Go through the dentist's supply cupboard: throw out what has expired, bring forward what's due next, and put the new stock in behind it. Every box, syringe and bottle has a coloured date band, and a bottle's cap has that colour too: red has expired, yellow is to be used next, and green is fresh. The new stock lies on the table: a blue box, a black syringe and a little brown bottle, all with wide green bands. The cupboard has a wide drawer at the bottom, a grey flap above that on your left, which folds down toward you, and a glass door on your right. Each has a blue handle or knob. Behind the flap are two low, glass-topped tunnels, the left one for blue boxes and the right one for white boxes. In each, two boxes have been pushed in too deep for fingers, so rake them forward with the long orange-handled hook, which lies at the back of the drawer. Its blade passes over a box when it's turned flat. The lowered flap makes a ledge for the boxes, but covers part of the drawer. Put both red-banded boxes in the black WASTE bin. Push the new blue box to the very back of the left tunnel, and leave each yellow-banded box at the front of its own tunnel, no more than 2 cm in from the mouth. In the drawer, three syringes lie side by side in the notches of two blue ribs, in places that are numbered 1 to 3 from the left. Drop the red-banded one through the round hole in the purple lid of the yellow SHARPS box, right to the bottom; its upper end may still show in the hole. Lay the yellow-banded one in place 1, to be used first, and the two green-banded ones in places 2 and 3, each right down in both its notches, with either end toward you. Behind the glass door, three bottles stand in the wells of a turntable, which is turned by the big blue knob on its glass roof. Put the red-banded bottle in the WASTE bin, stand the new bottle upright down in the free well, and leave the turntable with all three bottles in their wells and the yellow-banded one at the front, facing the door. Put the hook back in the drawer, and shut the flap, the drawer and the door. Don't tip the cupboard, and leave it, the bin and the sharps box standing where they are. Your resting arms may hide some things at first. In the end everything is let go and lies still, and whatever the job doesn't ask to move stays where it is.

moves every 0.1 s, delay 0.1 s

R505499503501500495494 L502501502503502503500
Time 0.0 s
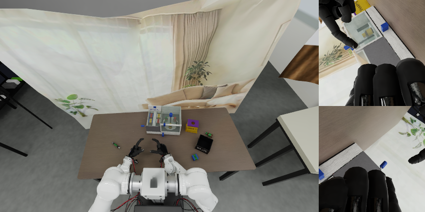C551 R473791369401507515484478404094e563762269 L456787367598489515489526596091e397754254

R510499506502499491494 L505503504506503506500
R520496513505498482488 L509506509512506512495
R528494519506498474491 L512508512517509516495
R531490522508498471488 L513508516520511519494
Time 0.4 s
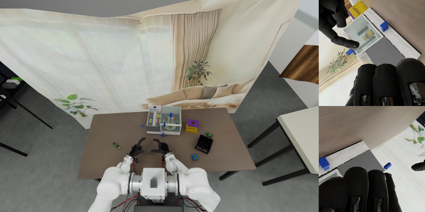C551 R479792372404526514482484403080e568761272 L459788369600500507493512599088e398756258

R531490522508498471492 L514509517520511520500
R531491521507497471488 L514508517520510519495
R531491522508497470491 L515509516520511519500
R531491523508497470487 L515509516520511519495
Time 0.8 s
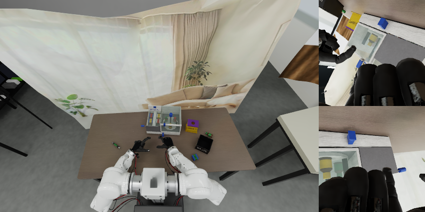C551 R492790380423562515482501402063e579756281 L465792375596528496509482598080e397760270

R531492522507497470491 L515508516520511520500
R531491522508497470488 L515508516520511520494
R530491521508497471492 L515508517521511520500
R528493520507497471488 L514509517521511520495
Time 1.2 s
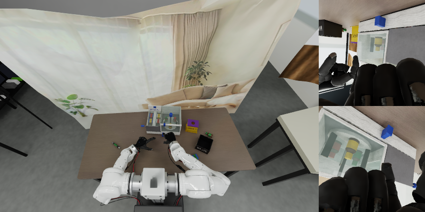C551 R505787389456588520489517402044e586750292 L471795381583556495533459585072e397762283

R528493520506497472492 L515508516520511519500
R521495516505498480494 L515508515520511520495
R515497511503499487500 L515508515520511520500
R507500504501500493500 L515508516520511520494
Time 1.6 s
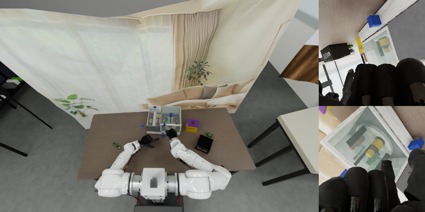C551 R515785395487596525500526403032e588746299 L477799387563578504558449563065e396761295

R503500502 L516509516521511520500
L516508515521511520495
L516508514520511520500
L517507515520511519495
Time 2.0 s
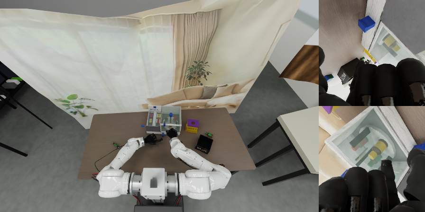C551 R516785396491596526501526403031e588746300 L483803393540589522581454537057e397758306

L517508515520511520500
L517508515520511520494
L517508515520512520500
L517508514520511520495
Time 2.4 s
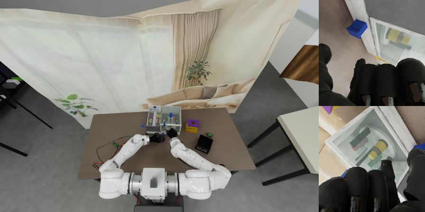C551 R516785396491596526501526403031e588745300 L489807399520587544596473512049e400756316

L516508514520511519500
L514511514516509515500
L510514516512506512500
L506517516506503507500
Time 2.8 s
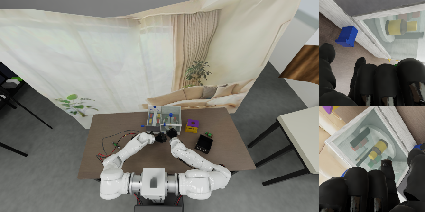C551 R516785396491596526501526403031e588746300 L495810405507576564600496494045e405753324

L503518516
L499515512
L498511508
L500505504500500500460
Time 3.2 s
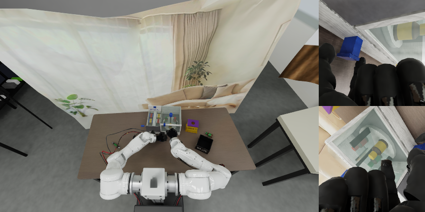C551 R516785396491596526501526403031e588746300 L496816411505574567600500492045e411752328

L501502502500500500460
L500501500500500500485
L500500500500500500487
L500500500500500500487
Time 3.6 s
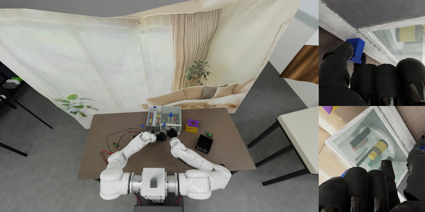C551 R516785396491596526501526403031e588746300 L496817411505574567600500492016e412752328

L500500500500500500487
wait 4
L500500493
L499500485
L498500467
L497500453
L497500444
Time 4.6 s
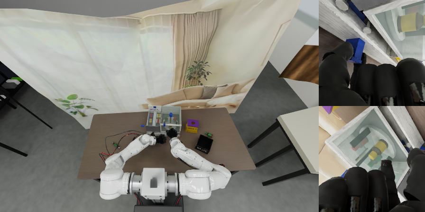C551 R516785396491596526501526403031e588746300 L496817403505574567600500493016e406754323

L497500442
L497500442
L497500441
L497500443
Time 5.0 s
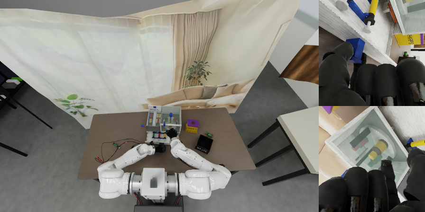C551 R516785396491596526501526403031e588746300 L494817381505574567600500493016e395755311

L497500444
L498500459
L498500472
L499500486500501500523
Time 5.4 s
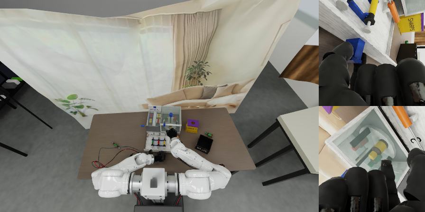C551 R516785396491596526501526403031e588746300 L492817363505574567600499493016e388754301

L500500494500501500523
L500500499500500501517
hold
hold
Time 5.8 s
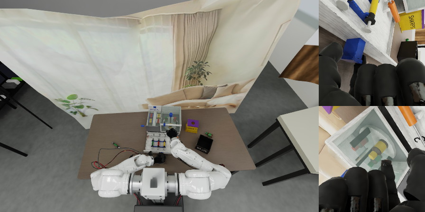C551 R516785396491596526501526403031e588746300 L492817360505574567600500492034e387754300

hold
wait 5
R497508503501500501500 L500495495
R494517506502501502500 L500490490
R487540510503503504492 L495478485499498498500
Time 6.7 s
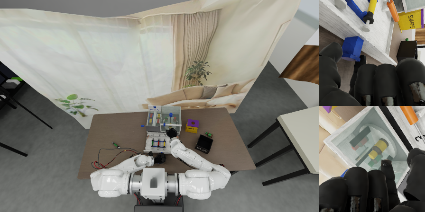C551 R516787397490596528500528404031e586747300 L492816359505574567600500492034e386754299

R481556514504504505492 L492469484497496497500
R482561512502504504493 L482462502494489492500
R485553512501503503500 L473460520491482488500
R490539510 L464460535491477487500
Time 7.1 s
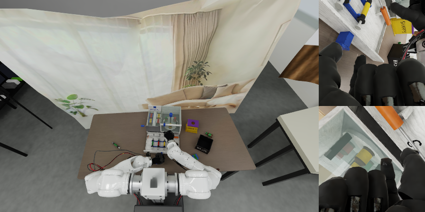C551 R509805403486593534494534406020e575755301 L487804356504579561600492504034e380750295

R494530508 L464460538490477486500
R497517506 L462461541489476485500
R499510504 L461460542490475485500
R499504502501501501482 L463468545490475486500
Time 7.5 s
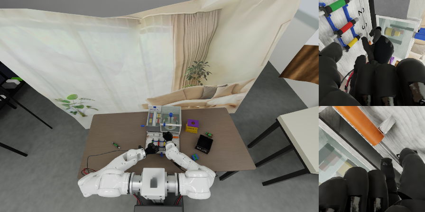C551 R507816406486593534493533406019e568759303 L473789371503588547589477539034e375746291

R500502501501501501482 L466475547489475485500
L468486550488475485500
L469493552489475485500
L469496554489475486500
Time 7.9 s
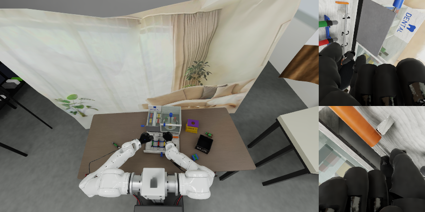C551 R507817407485592535492534406003e567759303 L462781389509595531563470571034e379749291

L469495554488474485500
L470494553488475485500
L471495552489475485500
R501497498 L477500544491479488500
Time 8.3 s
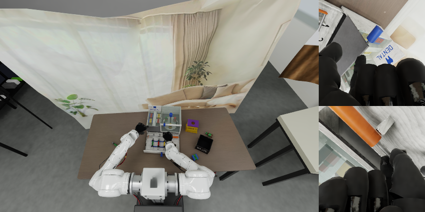C551 R507817407485592535492534406003e567759303 L451780409520596518529476593034e389756298

R501493497 L483506535493484491500e517504523
R504484495 L493515521496491495500e510502514
R506476493 L500521511499497498500
R510469491 L505520504
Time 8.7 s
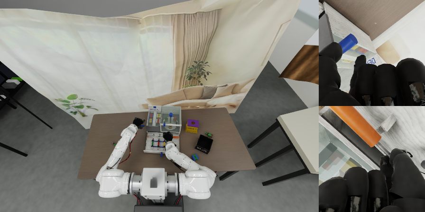C551 R508813405485593534491533406003e570758302 L446783421527595515509482598034e396758306

R513465490 L502514502
R513470492 L500506502500499500465
R510478494 L499502501500499500465
R505489497 L499501501500499500487
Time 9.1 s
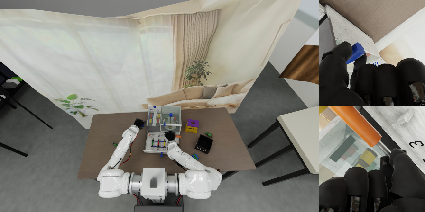C551 R512801401485593535491534406003e577755299 L448787422527595515509482598016e397759306

R502496499 L499501501500500500487
L499501501500500500487
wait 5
R500493499496499503500
R500486499493499507500
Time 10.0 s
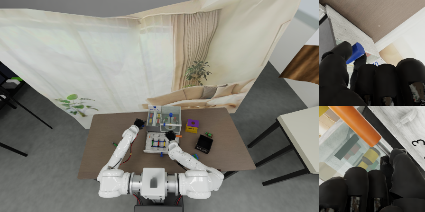C551 R513800400484593533492532406003e580753298 L448787422527595515509482598016e397759306

R500467499489500514500
R500455497483500521500
R502451496483499523500
R506456495483499523500
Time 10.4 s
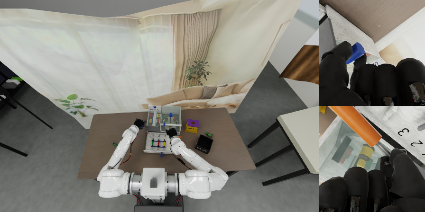C551 R511789397461591512488508401003e585749298 L448787422527595515509482598016e397759306

R509467489481499522500 L498501497
R511473487481500522500 L498502492
R510477486481500523500 L497504483
R509478486480500523500 L497507476
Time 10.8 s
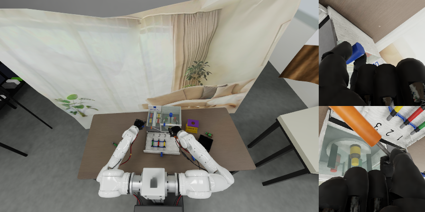C551 R513776391432572487493476403003e590745296 L448787420527595515509482598016e396759304

R507481487479500522500 L497512471
R503482488480500522500 L497516470
R500484489480500523500 L497520472
R499485488480500523500 L497524474
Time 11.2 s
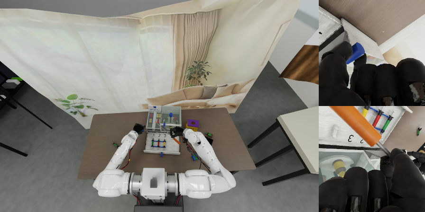C551 R513767384413538469508449415003e591745293 L447790410528595516509481598016e393759295

R497485489479500523500 L497528476
R494486489479500523500 L497532478
R490487490479500523500 L497536482497499500490
R486488490478500524500 L497536486
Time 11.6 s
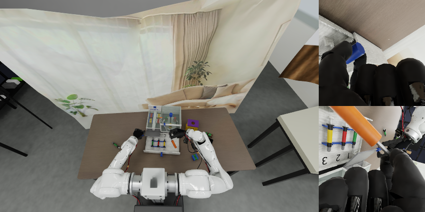C551 R511760379407496462530432433003e587749292 L446800401528595515509481598016e392759287

R484489490478499524500 L498528492
R483490490478499524500 L498523496
R480490491478499523500 L498515498
R477491492478499523500 L498508499
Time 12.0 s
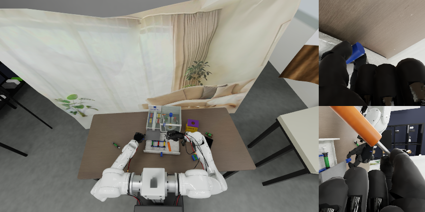C551 R504755375417454469555430455003e579755291 L446810398528595515508482598016e393760285

R475492492478499523500 L498503499500500501523
R474492491478498523500 L498503499500500501523
R480495493484499517500 L498502499499499500517
R486498496490499511500 L498502500
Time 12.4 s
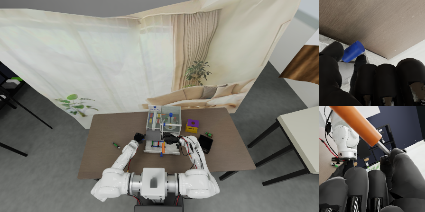C551 R495750372437424485577441475003e570761288 L446811398528595514509483598032e393760285

R494499499495500505500
R497500499
hold
hold
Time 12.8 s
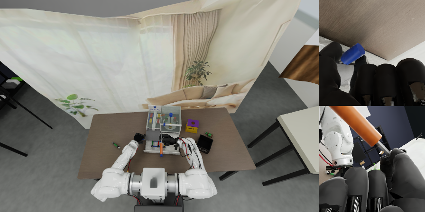C551 R493750371442419490581445479003e566763286 L445811398527595514508483598034e393760285

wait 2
L498493499
L496487498
L494473494502502500500
L493463490504504500500
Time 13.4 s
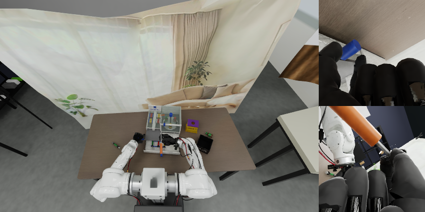C551 R493750371442419490581445479003e566763286 L444808398528595514508483598034e391758283

L498455479511510501500
L504453470516515501500
L509456461519519501500
L511456460521520502500
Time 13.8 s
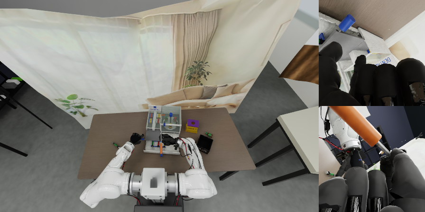C551 R493750371442419490581445479003e566763286 L444790389531591527523466591034e381750275

L511458459521520502500
L511457460521521501500
L514461461521521501500
L518463463521520502500
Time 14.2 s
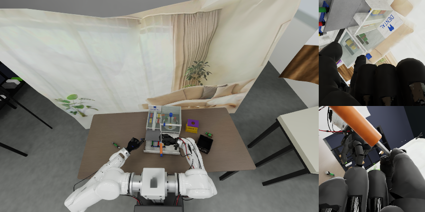C551 R493750371442419490581445479003e566763286 L448772373541580544546440565034e370736267

L531471466521520502500
L543476469521520501500
L552481471521521500500
L555481472521521500500
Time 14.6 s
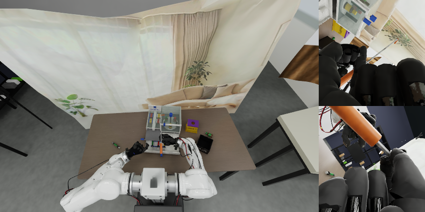C551 R493750371442419490581445479003e566763286 L462760360553565554562427528034e368733268

L553483476520519500500
L551484478519519499500
L542493488513514499500
L534501499508508500500
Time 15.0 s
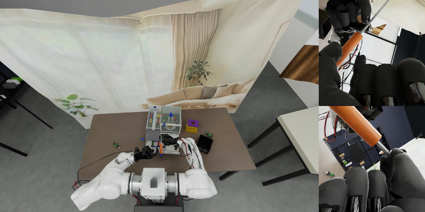C551 R493750371442419490581445479003e566763286 L482754350568550554564424489034e374743275

L525508507503503500500
L520510510
L513510508
L509507505
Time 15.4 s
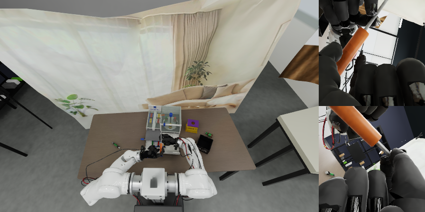C551 R493750371442419490581445479003e566763286 L491756352571547553563424483034e381752280

L505504502500501501465
L502502500500501501465
L501501499500500500486
L501501499499500500486
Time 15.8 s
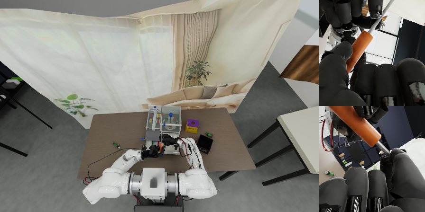C551 R493750371442419490581445479003e566763286 L493757354571547553563424483017e383753282

L501501499499500500486
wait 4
R500500500500500500524
R500500500500500500524
R500500500500500500515
hold
hold
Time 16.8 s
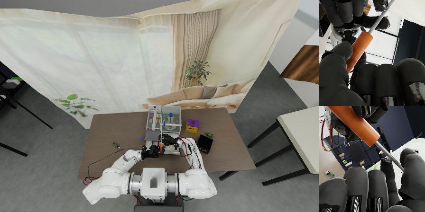C551 R493750371442419490581445479021e566763286 L493758353571547552563424483017e383753282

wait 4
R504506501
R507511502
R515520505502500498500
R520526506504500495500
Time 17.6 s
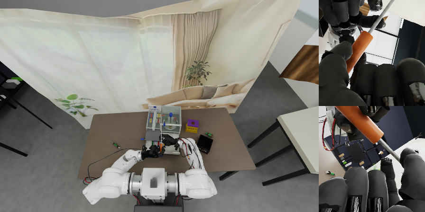C551 R495753371443419489581446479021e567762287 L493758353571547552563424483017e383753282

R521522509511501486500
R519513510517502480500
R519504512522502476500 L495509498498500502490
R519501511525502473500 L491519495496501504490
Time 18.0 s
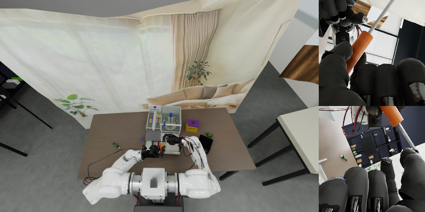C551 R502761374427436477568434467021e573759290 L493758353571548552563425483017e383753281

R519499511526501472500 L483539489492501508490
R518499511526501472500 L477553485489500510490
R516500511526500474500 L473562484486500512490
R515501510527499475500 L472564484486501513490
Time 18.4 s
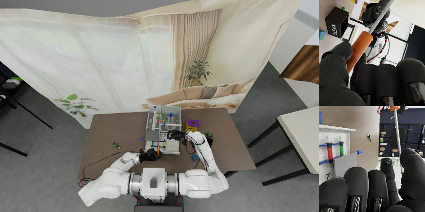C551 R509762378409481464539429441021e583752293 L486773349565560546571430491017e379749279

R510504509528494478505 L473563494486501512490
R505507507528488481505 L474560503487501511490
R502509508528485483506 L480545509491500509490
R501510509527485484505 L487531509493500506490
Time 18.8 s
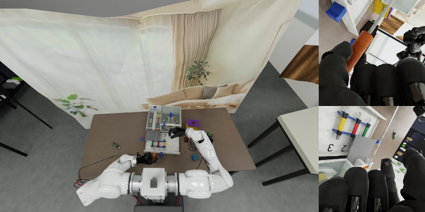C551 R512765382414526455527448419026e588747296 L476796348555577534581442501017e377747280

R501511509527485485507 L494515504496500503490
R501511509528484484505 L498506501
R501511509528483484506 L500502499
R500510508528483484505 L500502499
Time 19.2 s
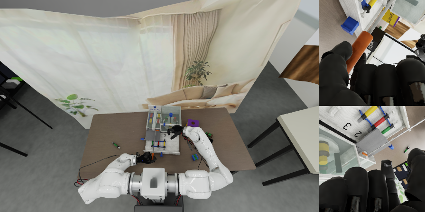C551 R513770386436563456537475411033e589745300 L473801350552580531583445503017e378748282

R500511508528483484507 L500502499
R499511507528483485505 L500502499
R499510507528483485507
R498511506527483485505
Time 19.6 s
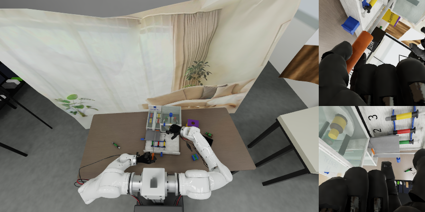C551 R514775390464590476556500417041e589744301 L473802350551580530583445503017e378748282

R498512505527483485506
R498513505527483485505e511488500
R500513504526484484507e514484501
R502513505526484484505
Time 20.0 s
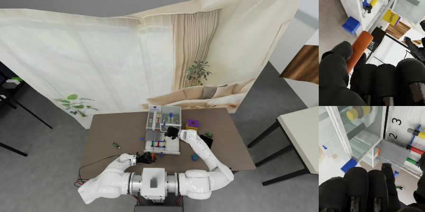C551 R513779393489599510576515436049e590743301 L473802350551580530584445504017e378748282

R500512505526484485506
R501513505526484485500
R501510503518488489500
R502508501510493493500
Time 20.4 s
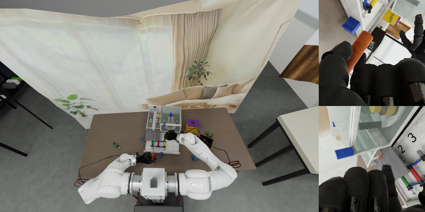C551 R513784396504589545591516461055e594739301 L473802350551580530584445504017e378748282

R502503502505497496500
R502502501
R502500501
R502501501
